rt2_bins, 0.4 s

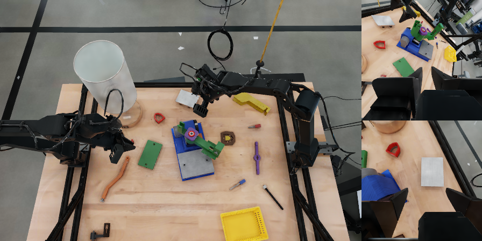R 245 -48 77, 15 42 -89, 93 -36 -1, 79. L -2 199 214, -1 -76 -65, -77 -41 49, 16. Camera -271 15 1049, 40 1 -92, 1 -100 -1

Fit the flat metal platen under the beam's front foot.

0 141 138 122 131 127 125 0 128 128 128 128 128 128 201
